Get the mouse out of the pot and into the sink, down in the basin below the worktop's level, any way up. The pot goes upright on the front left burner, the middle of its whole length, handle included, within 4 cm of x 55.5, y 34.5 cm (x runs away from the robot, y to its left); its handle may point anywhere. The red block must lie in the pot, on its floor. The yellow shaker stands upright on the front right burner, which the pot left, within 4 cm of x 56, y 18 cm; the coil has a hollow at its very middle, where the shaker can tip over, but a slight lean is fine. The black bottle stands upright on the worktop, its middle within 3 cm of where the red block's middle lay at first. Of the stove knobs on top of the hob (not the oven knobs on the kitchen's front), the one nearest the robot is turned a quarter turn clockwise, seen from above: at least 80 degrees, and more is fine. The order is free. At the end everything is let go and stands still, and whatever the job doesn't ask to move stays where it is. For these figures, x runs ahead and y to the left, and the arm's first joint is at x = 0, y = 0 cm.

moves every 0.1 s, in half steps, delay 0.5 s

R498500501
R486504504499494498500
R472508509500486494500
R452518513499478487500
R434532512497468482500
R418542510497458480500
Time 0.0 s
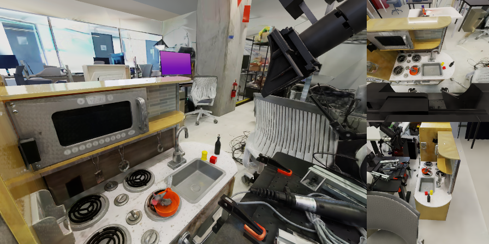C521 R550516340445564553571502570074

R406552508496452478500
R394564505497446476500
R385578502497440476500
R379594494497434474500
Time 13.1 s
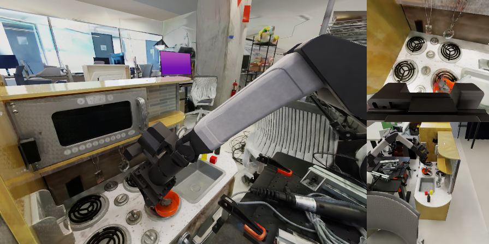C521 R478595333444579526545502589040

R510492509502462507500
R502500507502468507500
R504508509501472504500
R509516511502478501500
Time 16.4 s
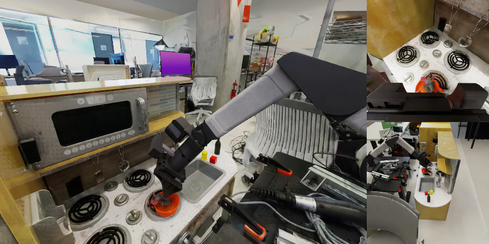C521 R485600345435576495494501600047

R475506486
R475508485
R475506486
R477506487
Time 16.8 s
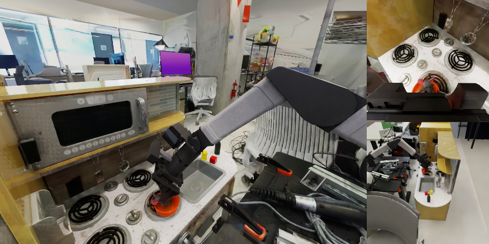C521 R483605346436576495494502600047

R479504488
R482500489
R484496491
R484496491
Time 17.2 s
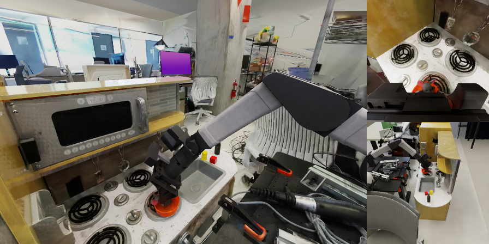C521 R482607346436576494493502600047

R484496491503498503495
R484496489501498502495
R486498490501498502491
R492498493502500501491
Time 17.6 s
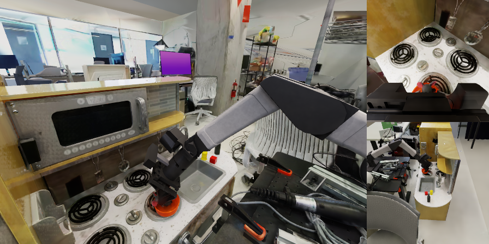C521 R481608345436576494493502600047

R496500499500502500495
R499502502500502500491
R501502502500502500491
R502502501500502500491
R504502501501502498491
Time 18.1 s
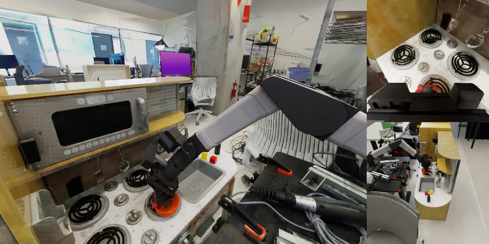C521 R479608344435575494491501600034

R504502499501500498495
R504502499501500498491
R502502499498500499495
R502502499498500499495
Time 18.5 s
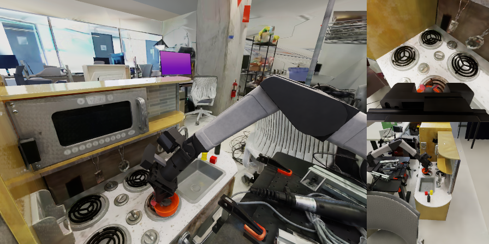C521 R479607344434575494492500600022

R502502499498500499495
R502502499498500499505
hold
hold
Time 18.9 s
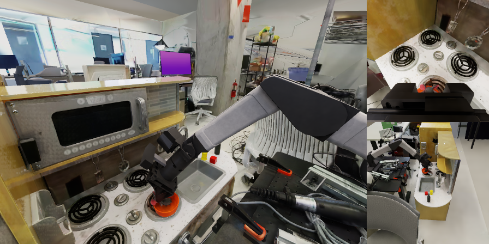C521 R479607344434575495492500600020

hold
R494466505503500505500
R485430508506500508500
R490412507504500507500
R490394507504500507500
R492380514505502510500
R496376520505504510500
R514398531505514506500
R528420541503520503500
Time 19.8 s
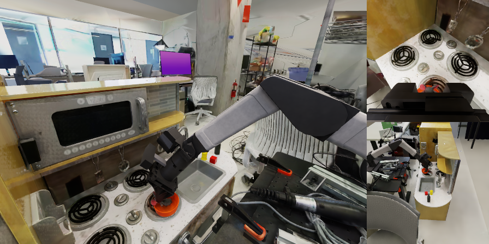C521 R479607344435576494492501600020

R546462557501530498500
R560490572500538494500
R552494565500534494500
R547504561501532496500
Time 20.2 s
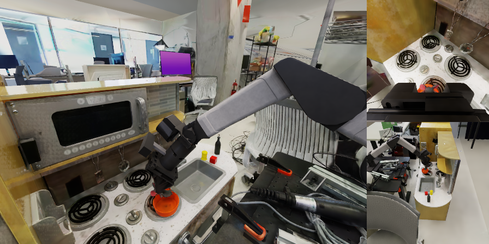C521 R479596344435576495493501600020

R542514556501532496500
R551534552498534491500
R547534545496528491500
R551542554498532491500
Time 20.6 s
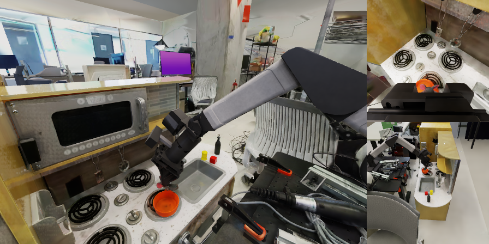C521 R485594350437578501505503600020

R554546566498536491500
R550538566500536494500
R551532577502538494500
R546524586505542497500
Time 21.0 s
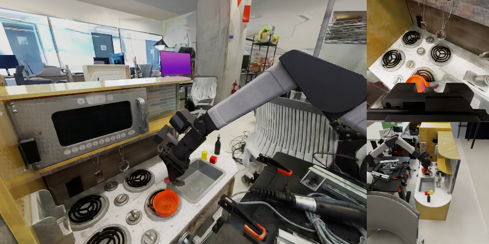C521 R490597357440579510520503598020

R534514583506538500500
R537516581504538499500
R541522583505538497500
R542526577503538497500
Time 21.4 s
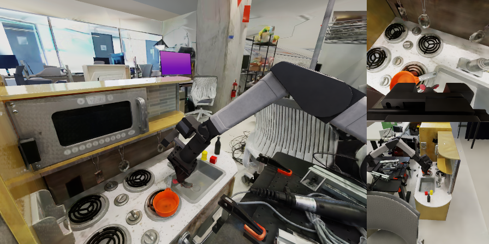C521 R498605364446583516535504594020

R547534576502538494500
R549540575502538494500
R543536569503534497500
R537536561503528497500
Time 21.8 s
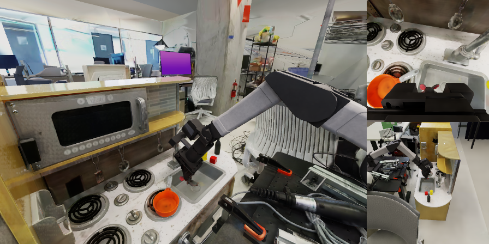C521 R504610374452584526551503586020

R527532551503522497500
R520526545504518499500
R515514535504514499500
R512512531504510499500
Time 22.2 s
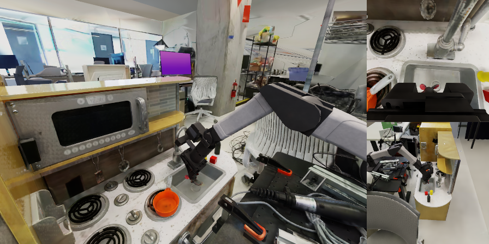C521 R511618383460586533566502575020

R508508529506508502500
R507508527506508502500
R509508528504506501500
R507506527506506502500
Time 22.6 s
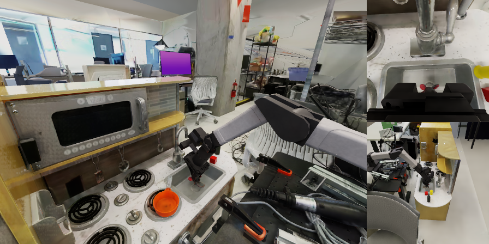C521 R514625388465587536573501569020

R507504527506506502500
R505502524506504502500
R505504526506504502500
R505498526506504502500
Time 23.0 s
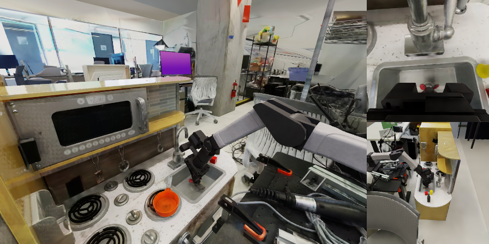C521 R515629389466587536574501567020

R505492526506504502500
R505492524506504502500
R506492523504504501500
R508492523504504501500
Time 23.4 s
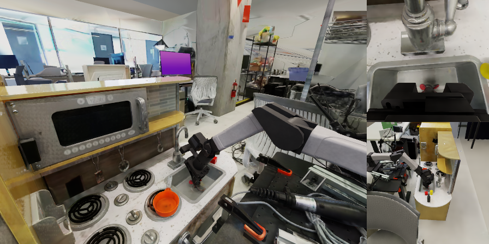C521 R515631389467587536575501567020

R508492521504504501500
R508494517
R505494512
R500496508
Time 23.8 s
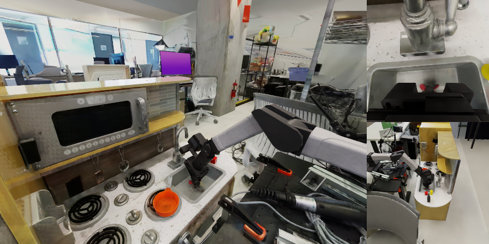C521 R515632390466587537575501567020

R497496503
R498498501
hold
hold
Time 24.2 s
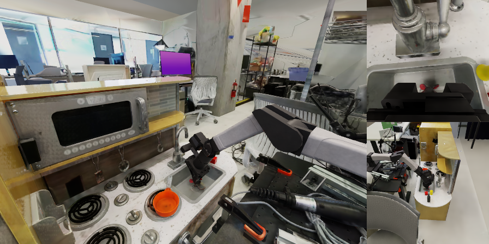C521 R516631392467586538576500565020

R499502498500500500528
R499500498500500500528
R501500498500500500518
hold
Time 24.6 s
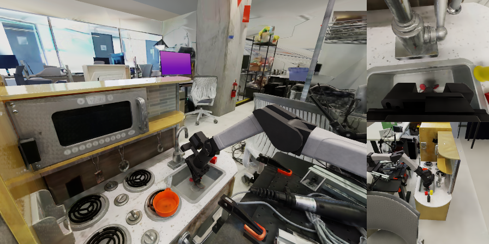C521 R516631393467586539576500565020

hold
hold
R501502496
R495472503502500501500
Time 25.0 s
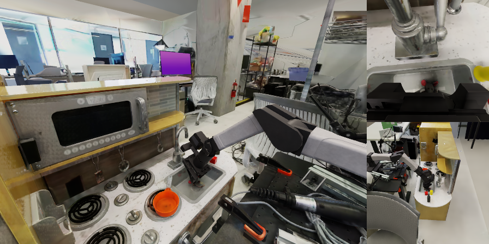C521 R516631393467586539576500565049

R489440509505500504500
R491422510
R485400515507500506500
R481372522508498507500
R486360519508498507500
R504370514507496506500
R522384511507492506500
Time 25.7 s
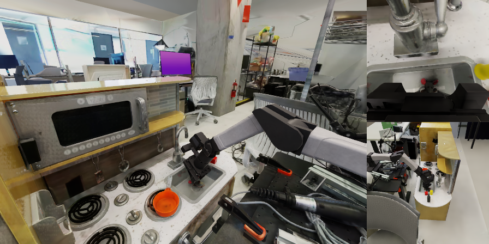C521 R517631391468587538576500565048

R550412508505488506500
R570430510507482506500
R577444520507476506500
R575448528507472504500
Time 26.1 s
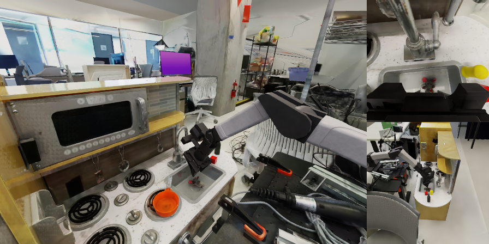C521 R516618392467586540576500565048

R545452525507474506500
R532458534507472506506
R525464543506470508506
R524468547506470508500
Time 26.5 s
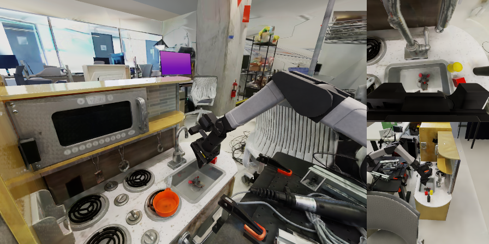C521 R525609393465585540575499566048

R512466545510478509500
R508482538507480506500
R505498524501480502500
R500500527503480505500
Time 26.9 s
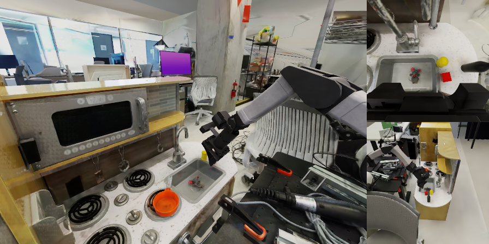C521 R537608397462585536569500572053

R507500527503484505500
R508500523501486502500
R505498520501488502500
R500494521503488503500
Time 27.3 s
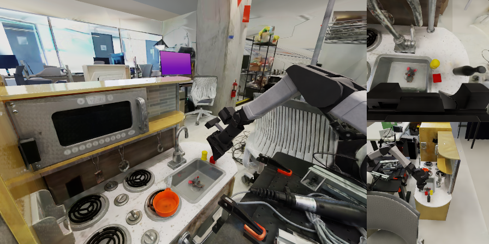C521 R542605403457583535563500577055

R501492519503488505500
R503492520503488505500
R504494516501490504500
R501494511501492502500
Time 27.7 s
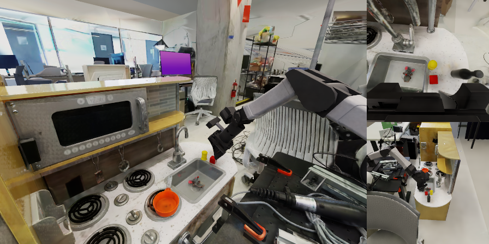C521 R543606407455583533560500580055

R496496507501494502500
R493496504501494502500
R493496504501494502500
R493496502501494502500
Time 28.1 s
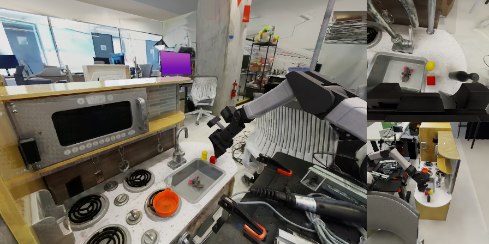C521 R544605409454583532557500582055

R495498503
hold
hold
hold
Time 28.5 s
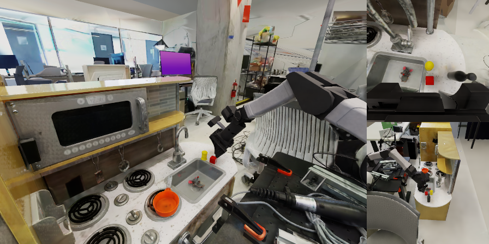C521 R545605410453583532557500582055

hold
hold
R499506504
R496512505
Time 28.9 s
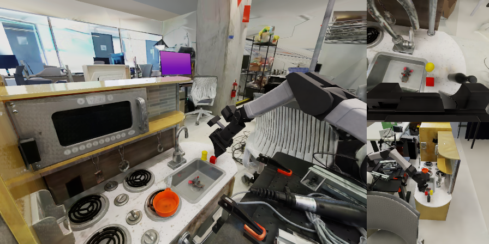C521 R544605410452582531555500584055

R489526509500504500500
R485534510
R481534507
R482530503
R484522504498506499500
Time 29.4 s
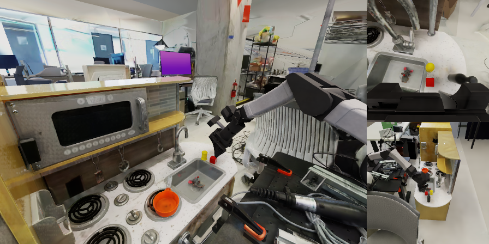C521 R544605410452582531555500584055

R486516504498506499500
R485514502
R485510500
R486512498
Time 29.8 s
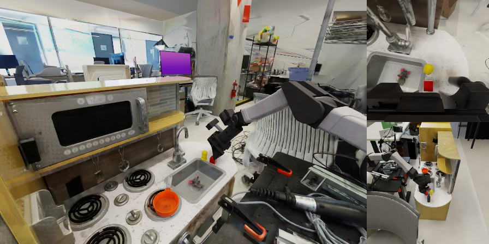C521 R543611413451582532555500584055

R484514497
R484514497
R485510496
R485506494
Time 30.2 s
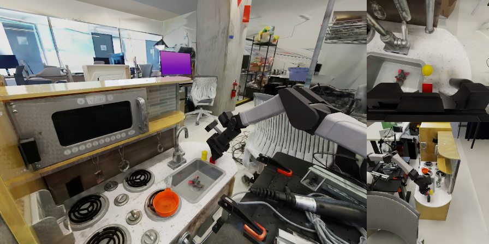C521 R542614414451581532555501583055

R485500494
R485500494
R485500494501504498493
R487500494501502498493
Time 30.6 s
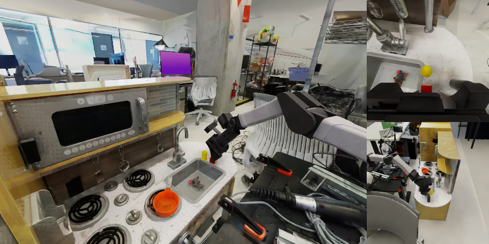C521 R541616415451581532556501583055

R493500496501502498487
R500498500500502500487
R505498504500502500487
R504498501500500500487
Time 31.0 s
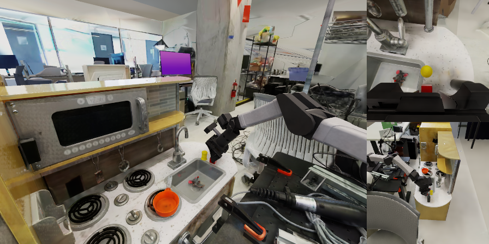C521 R541616415452582532556501583051

R504498501500500500487
R504498501500500500487
R504498501500500500487
R504498501500500500493
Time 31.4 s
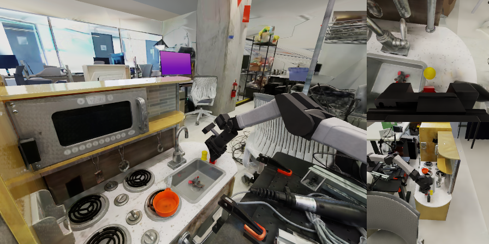C521 R539616414453582532557501582030

R502498501500500500493
R500500500500500500493
hold
hold
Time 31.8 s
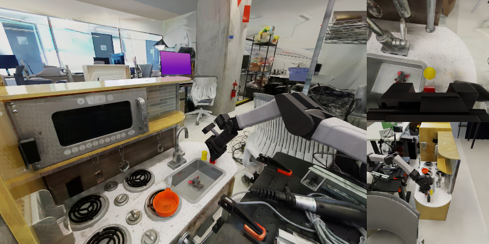C521 R539616414453582532557501582026

hold
R498468506504500501490
R495436511507500504490
R494428500506498502490
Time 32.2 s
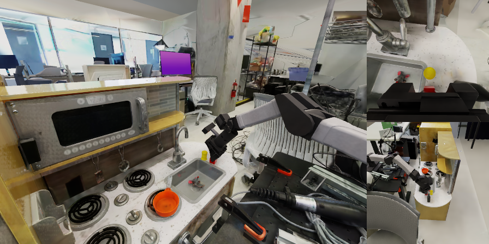C521 R539616414453582532557501582026

R487418496507498504490
R479420477509494505490
R474430453507492504490
R467442428506490502490
R461452418504488501490
R465456421502490501490
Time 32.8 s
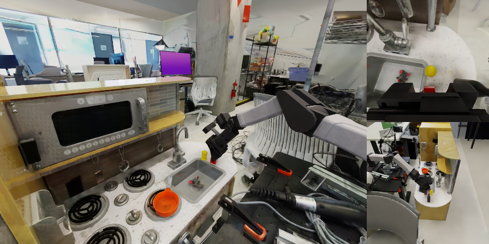C521 R540614412453583531557501582026

R467456426503490503490
R466454430503492503490
R465452427503492503490
R468456445505494504490
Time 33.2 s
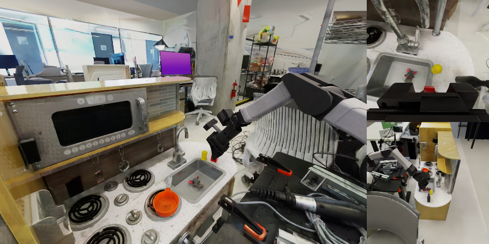C521 R538608404451581532554499584026

R464456446505494504490
R460458443503494503490
R455456431503492503490
R459460447503494503490
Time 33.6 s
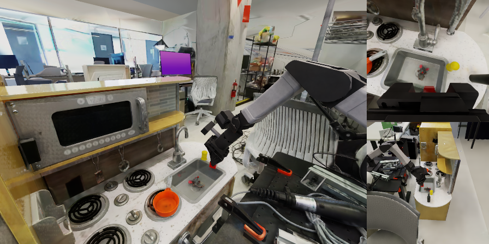C521 R534606390450582528548500588026

R455458447503492505490
R452458449503494505490
R447456439503492503490
R452458451505494504490
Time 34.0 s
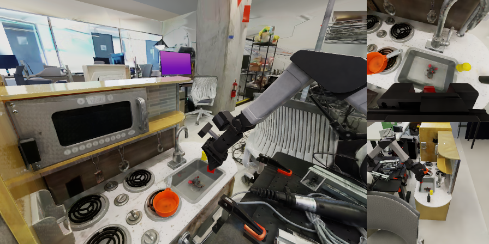C521 R529603379449582526544500590026

R446456457505494506490
R442454462505494506490
R433450460505494506490
R437448467504494507490
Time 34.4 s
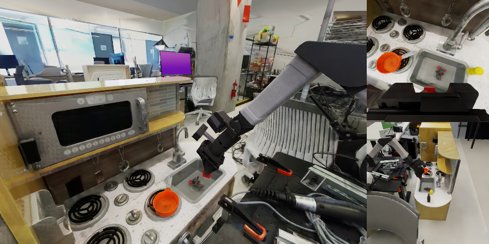C521 R523600369447582523539500592026

R425450470506494508490
R418452474504494507490
R409460468505492506490
R428472475503494505490
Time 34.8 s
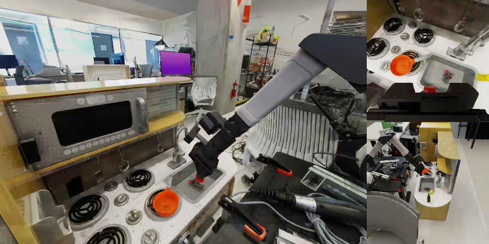C521 R515598361446582520535500594026

R436500469500494500490
R442526464495494494490
R447530466495494494490
R442530464497494497490
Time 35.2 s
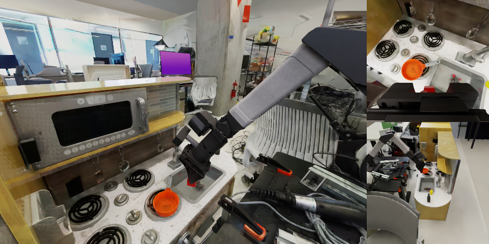C521 R506595354445582518530500595026

R438528470500494500490
R451518482
R467530486
R475538493
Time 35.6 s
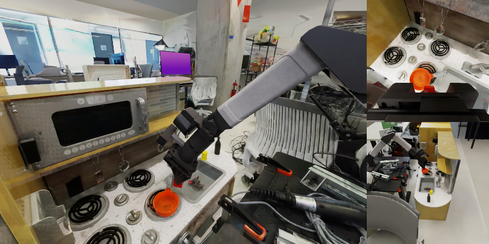C521 R495594349444581515525499597026

R478542496498500499490
R483532495
R483524495
R480516498
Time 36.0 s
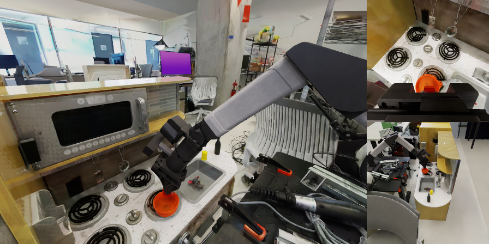C521 R487598344444582512521500598026

R478516498
R482518497
R485518496
R485518496
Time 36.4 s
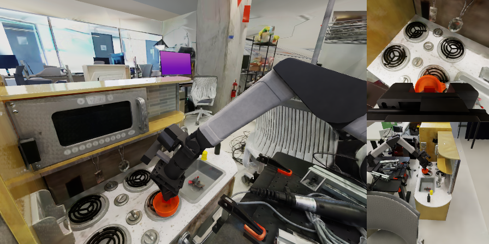C521 R487605344446583512522500598026

R485516496
R483514495
R485510496
R485506496
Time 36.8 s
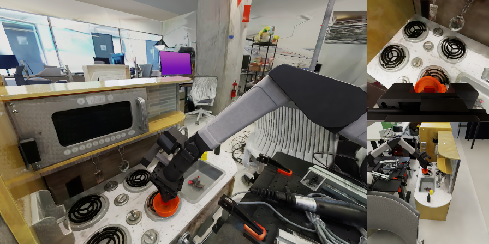C521 R486607344445583512522500598026

R485504496
R484502497
R485502496
R489502495
